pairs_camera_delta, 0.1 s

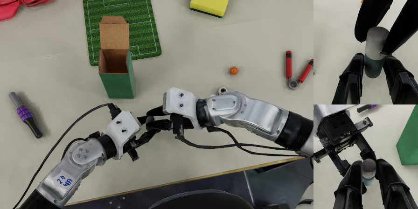R -11 33 597, -89 13 43, 3 -93 36, 18. L -12 45 632, 76 -35 54, 56 77 -29, 20. Camera 672, 0 -35 -94

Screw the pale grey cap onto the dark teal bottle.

R: position x=+2 y=+1 z=+1 rotation rx=-0.5 ry=+3.7 rz=+9.7 grip=-18 | L: position x=-1 y=+1 z=+0 rotation rx=+0.4 ry=-4.0 rz=-9.1 grip=-20
